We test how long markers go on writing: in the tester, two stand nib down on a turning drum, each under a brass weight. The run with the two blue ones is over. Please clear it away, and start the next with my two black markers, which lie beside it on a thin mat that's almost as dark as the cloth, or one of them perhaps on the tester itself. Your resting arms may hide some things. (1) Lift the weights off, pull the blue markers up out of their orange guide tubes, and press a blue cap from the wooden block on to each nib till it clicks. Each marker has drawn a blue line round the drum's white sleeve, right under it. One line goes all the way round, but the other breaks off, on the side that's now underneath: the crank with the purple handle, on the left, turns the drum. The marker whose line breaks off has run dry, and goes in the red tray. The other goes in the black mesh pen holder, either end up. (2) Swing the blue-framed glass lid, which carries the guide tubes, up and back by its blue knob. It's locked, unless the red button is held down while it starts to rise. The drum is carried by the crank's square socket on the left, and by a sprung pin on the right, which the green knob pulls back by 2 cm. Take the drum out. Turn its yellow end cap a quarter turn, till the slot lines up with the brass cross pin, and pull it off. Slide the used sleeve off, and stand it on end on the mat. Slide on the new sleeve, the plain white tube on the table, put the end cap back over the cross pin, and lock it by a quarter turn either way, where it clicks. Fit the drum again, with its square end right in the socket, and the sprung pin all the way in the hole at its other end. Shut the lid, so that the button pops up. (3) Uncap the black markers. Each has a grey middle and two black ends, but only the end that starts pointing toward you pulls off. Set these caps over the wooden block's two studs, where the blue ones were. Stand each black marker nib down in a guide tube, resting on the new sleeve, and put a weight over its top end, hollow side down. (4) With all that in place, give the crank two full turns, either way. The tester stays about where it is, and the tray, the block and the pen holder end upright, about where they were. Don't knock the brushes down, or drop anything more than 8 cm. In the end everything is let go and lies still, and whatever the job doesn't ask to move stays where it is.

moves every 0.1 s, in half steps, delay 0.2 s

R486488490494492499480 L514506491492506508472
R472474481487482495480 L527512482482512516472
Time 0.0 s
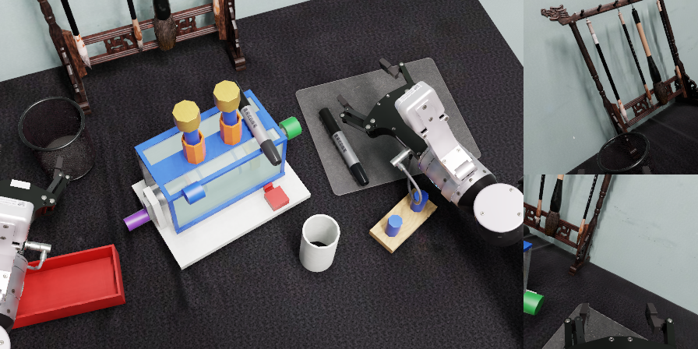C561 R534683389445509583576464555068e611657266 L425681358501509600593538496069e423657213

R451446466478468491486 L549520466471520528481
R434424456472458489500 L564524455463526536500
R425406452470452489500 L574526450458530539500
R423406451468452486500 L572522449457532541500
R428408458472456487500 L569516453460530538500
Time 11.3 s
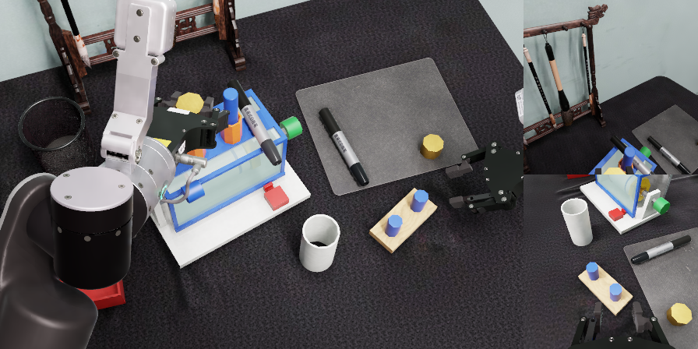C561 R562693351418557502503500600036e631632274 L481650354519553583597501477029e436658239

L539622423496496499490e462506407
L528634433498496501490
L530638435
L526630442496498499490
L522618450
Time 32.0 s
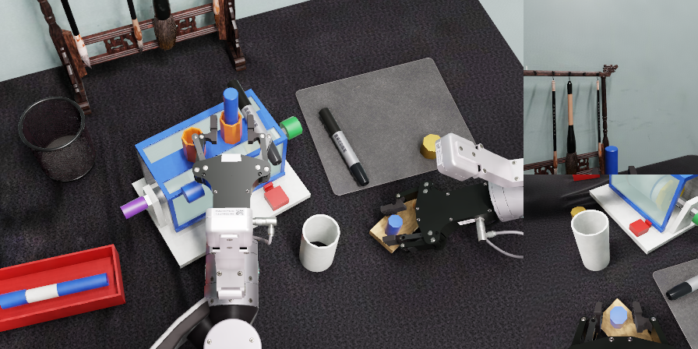C561 R541702341418557502503500600036e630635273 L490662360498484599600502502036e437660237

L500494518
L501496506
hold
hold
hold
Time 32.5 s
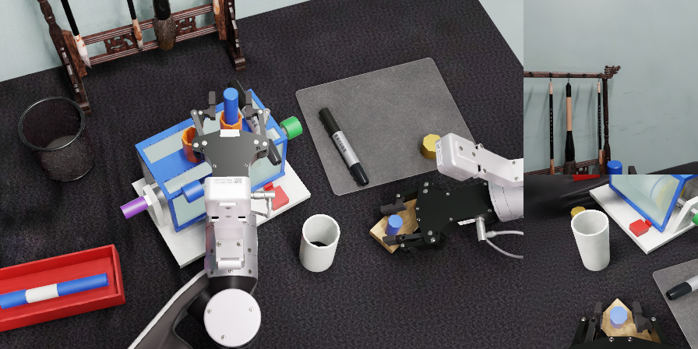C561 R541702341418557502503500600036e630635273 L490661366498483599600502503036e439659242

hold
R500500500500500500464 L502498500500500500465
R500500500500500500464 L502498500500500500465
R500500500500500500476 L500498500500500500477
R500500500500500500483 L500500500500500500484
R500500500500500500483 L500500500500500500484
R500500500500500500483 L500500500500500500484
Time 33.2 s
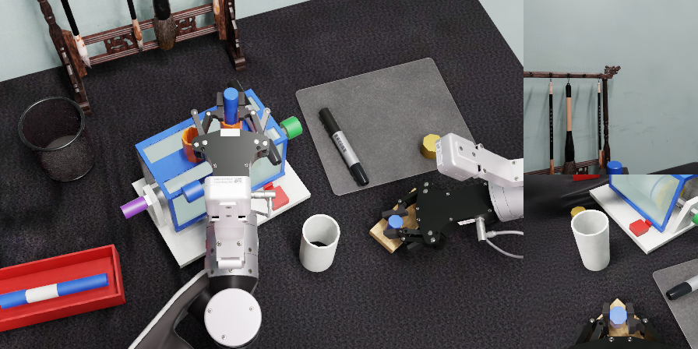C561 R541702341418557502503500600018e630635273 L490661366498483599600501503018e439659242

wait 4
R500478500 L502478500
R500458500 L502456500
R500440502499502504490 L502420500
R498438501495506505490 L502400500
R488454499482514514490 L500396500
R479468501474520525490 L499408498
R473480500464526531490 L491436494500498490490
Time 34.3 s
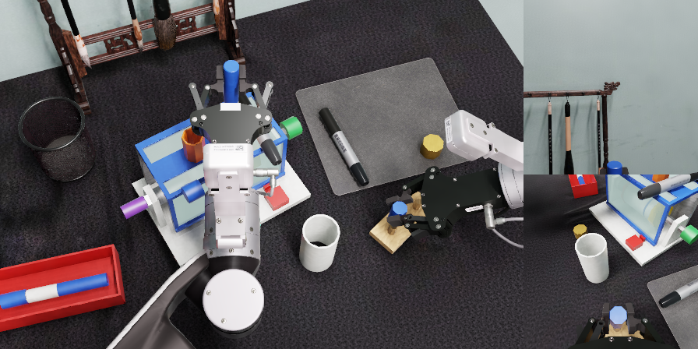C561 R540691342416554503507505600018e633631272 L491646367498484599600502502018e437657243

R471480501459532534490 L488456489500498482490
R469480499457532535490 L478496478500496465490
R468480497457532535490 L469524468499494451490
R467480498457532535490 L464546461495492441490e530544441
R468480497457530535490 L465548459496492437490e533542438
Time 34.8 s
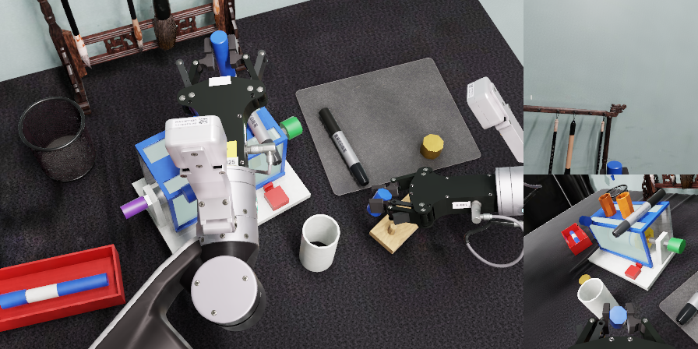C561 R533684343406530513525542587018e632636268 L488635364493484598598483504018e436657242

R466480496459530535490 L465552457495492433490
R466478496459532535490 L465550457495492435490
R466478496456532537490 L465546457497492436490
R468478495456532537490 L463548456499492436490
R468478497458532537490 L465546459498492440490
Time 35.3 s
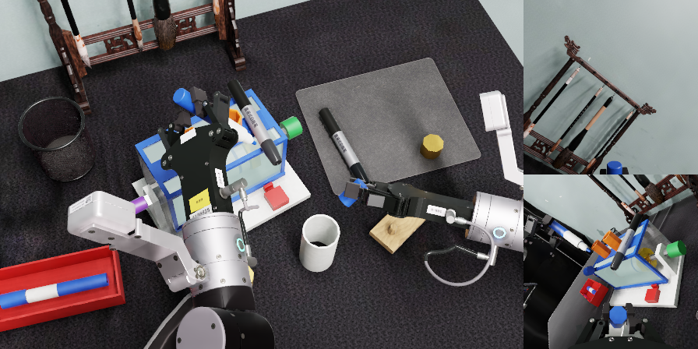C561 R525678345406508534527578556018e628645258 L479646354480494598573432511018e442665228

R468476497458532537490 L466544459497492442490
R467474498458532537490 L473534467497494452490
R467474498458532537490 L476530472497494460490
R467474498461530536490e439544436 L482520479498496473490e514506468
R469474499461530534490e432540439 L487516485498496483490
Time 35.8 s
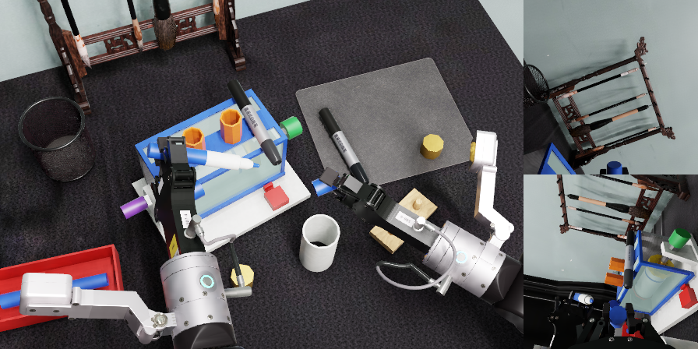C561 R518673345419498559509598515018e620655245 L471656345475508597530406515017e446669216

R475476500468526530490 L494508492500498492490
R478478499474520525490 L499502498
R468484497482514516490
R454482495489510512490
R458486496496504507490
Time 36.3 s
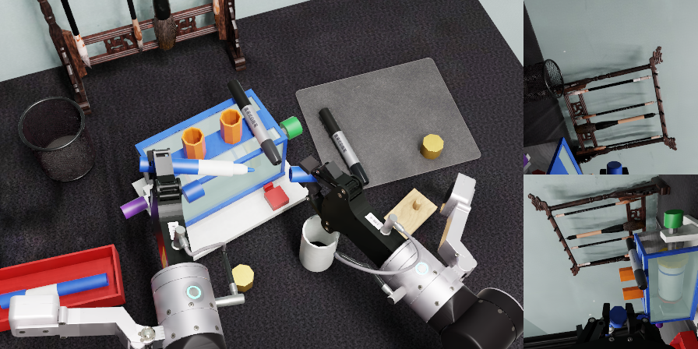C561 R511669346435500576485598487018e606663234 L469658342475510596520403516017e448669212

R465482500
R485490503
R493492503
R499496504
R500496502
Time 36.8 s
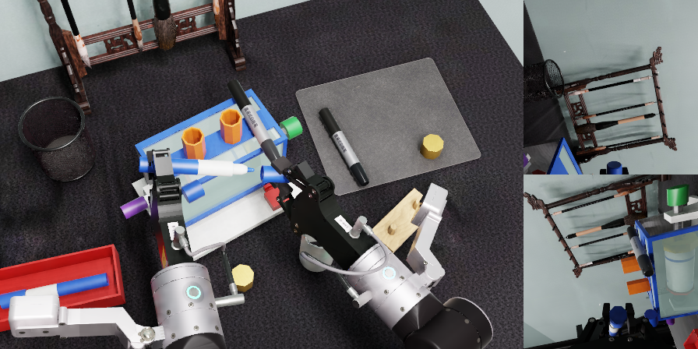C561 R503667345437500578480597484018e599666233 L469658342475511596520403516017e448669212

R501496502
R501496502
R501496502
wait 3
R494496501
R489494504
R487496501
R485498501
R484502498
R486500499
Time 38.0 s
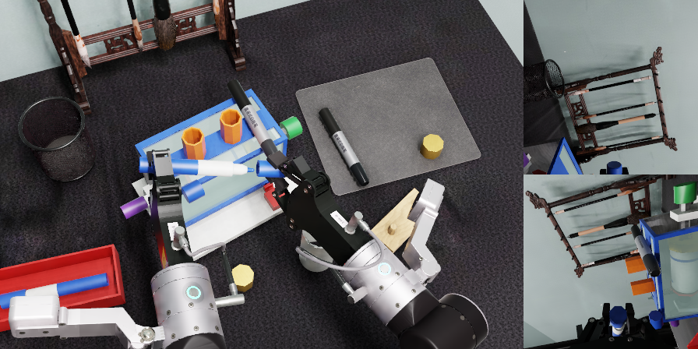C561 R502666346437499578480597485018e598666234 L469658342475511596520403516017e448669212

R486500499
R484500498
R484500496
R486500497
R484500498
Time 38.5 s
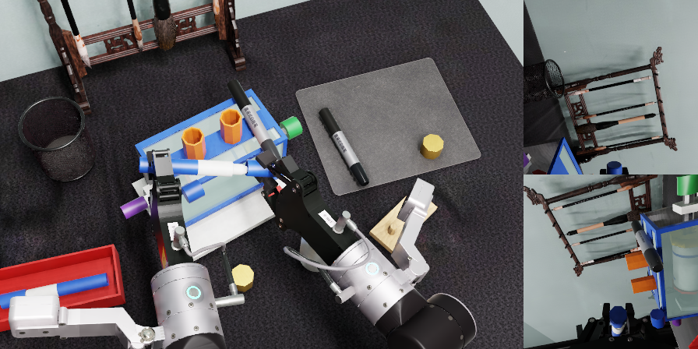C561 R499665345437499578480597485018e596667235 L469658342475511596520403516017e448669212

R486498499
R486496499
R484498498
R484498498
R482496496
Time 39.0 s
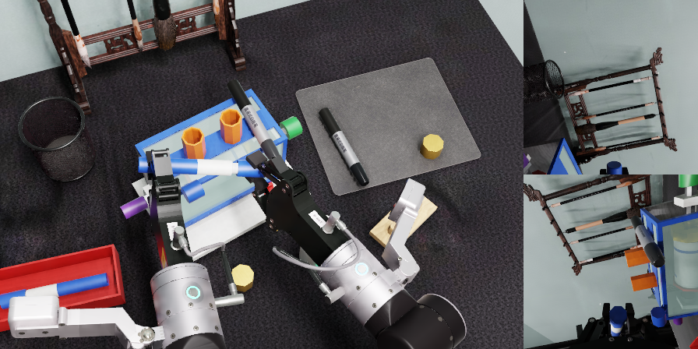C561 R496665345438500578480597485018e594668235 L468658342474510596520403516017e448669212

R481496495 L504502499
R482496498
R481496495 L504502499
R477496493 L506504499
R477496493 L509504498
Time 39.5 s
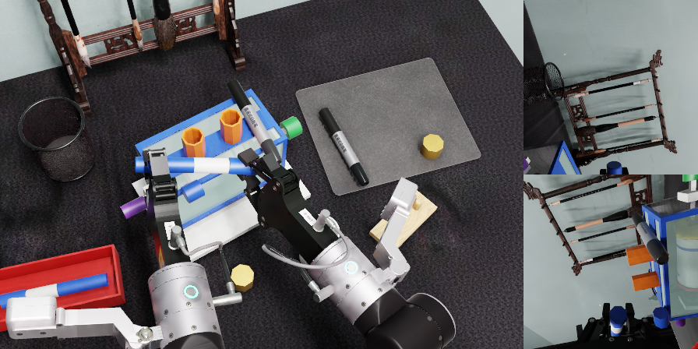C561 R494664346438500579480597485018e592668236 L467658342473510596520403516017e448669212

R500500500500500500490 L513504499
R500500500 L515504499
L515504499
R495500497 L511502498
R495500497 L511502498
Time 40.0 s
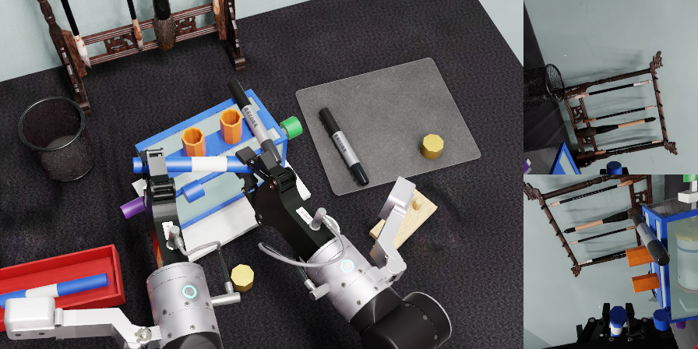C561 R493664346439500579481597485018e591669237 L467658342473510596520403516017e448669212

R495498497500498500517 L511502498
R495498497500498500517 L511504498
R495500497500500500514 L510502500
R497500497
hold
hold
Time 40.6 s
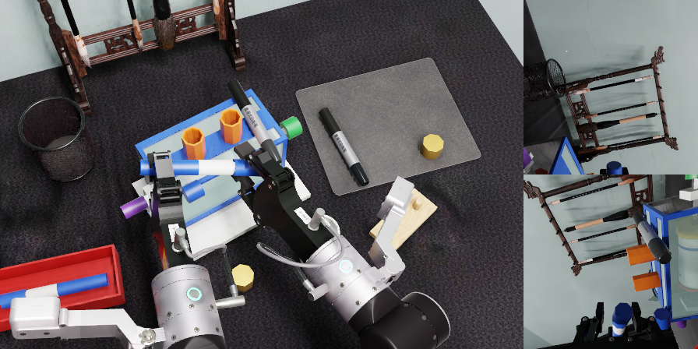C561 R493664346439500579481597485033e591669236 L469659342475511596520403516017e448669211

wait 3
R515504487
R532504477
R541508475499498498500 L485490513495504511490
R542510477499496494500 L471478526493508523490
R531510501503492480500 L446456547492512543490
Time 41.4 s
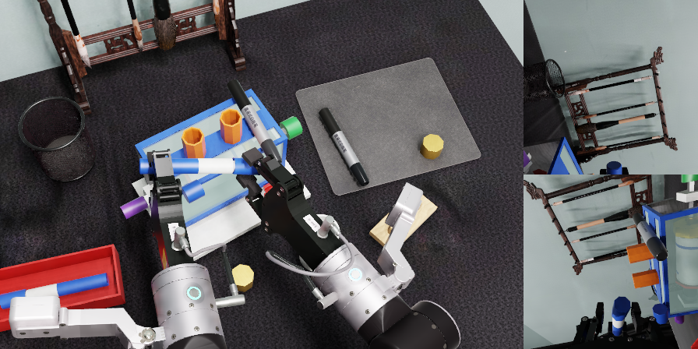C561 R496664343439500579481597485033e594668235 L469658343475512596521404517017e446669213

R517512525503488468500 L432446560487516556490
R507500539510480457500 L418442567487516563490
R503492538512476449500 L418446569487516563490
R506490534513476444500 L418460569485516564490
R503486530515474444500 L417466571485516564490
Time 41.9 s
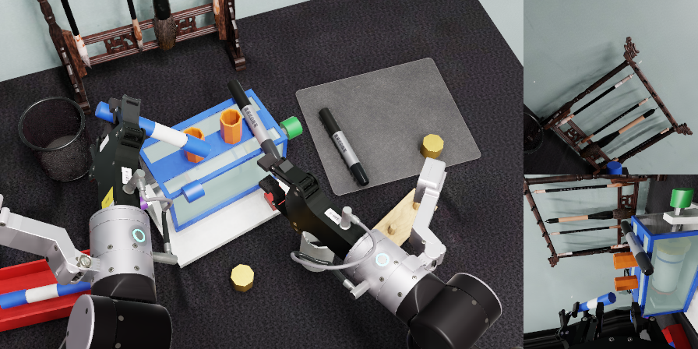C561 R501668345431516571508599486033e603664242 L456649356484514598561424521017e430660223

R500486525513474444500 L417484571485516564490
R501486523513474444500 L418496569485516564490
R499486520513474445500 L423510564484516558490
R499488520513474445500 L428512559485514554490
R499488520513474445500 L444532544488510540490
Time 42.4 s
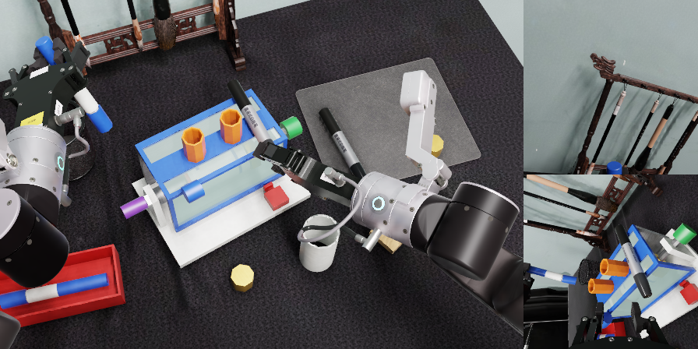C561 R502669350433547557558581501033e608658265 L438645373490521597595472516017e416645234

R499488520513474445500 L457548533491506529490
R499488520513474444500 L478582515494502515490
R495488519513474445500 L493598504
R493486519512476449500 L501604496
R496488518510478451500e474410593 L499594496
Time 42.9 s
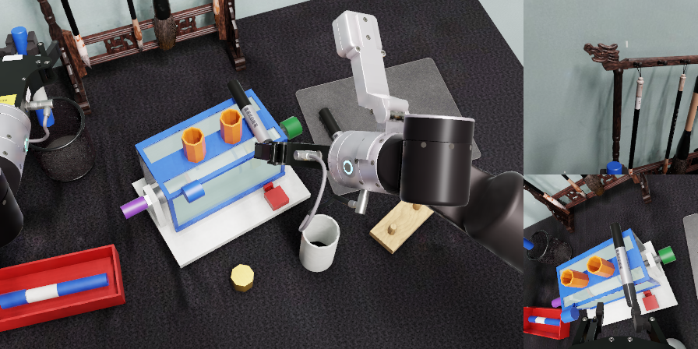C561 R503670353452573549588542524033e603649287 L427656382490524597599500510017e414639240

R496490516508480459500e494382593 L500576498e523528499
R508486527511486463500 L502570499e525526500
R508488520510490474500 L500554498
R503490513506492483500e492436533 L499540498
R501494506502496492500e496460518 L500522498
